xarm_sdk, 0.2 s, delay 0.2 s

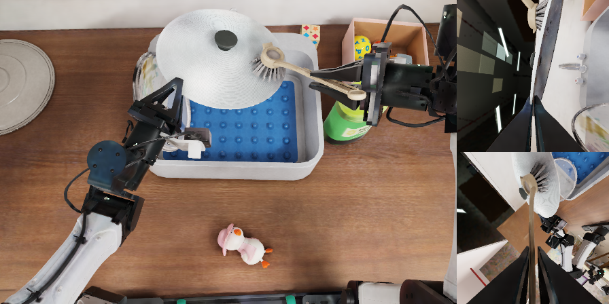R 318 -123 428, 33 88 -34, -72 0 -70, 14. L 377 91 322, 86 -48 16, 13 -9 -99, 4. Camera 31 16 894, 36 -2 -93, -3 -100 1
right.set_servo_cartesian([317.9, -123.1, 427.6, -115.7, 39.3, -37.5])
right.set_gripper_position(116)
left.set_servo_cartesian([377.4, 90.9, 322.1, -81.0, -1.2, -119.5])
left.set_gripper_position(30)

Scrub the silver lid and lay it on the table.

right.set_servo_cartesian([324.9, -126.9, 425.3, -115.9, 38.9, -38.0])
right.set_gripper_position(0)
left.set_servo_cartesian([375.4, 88.4, 320.3, -81.2, -1.3, -120.5])
left.set_gripper_position(0)
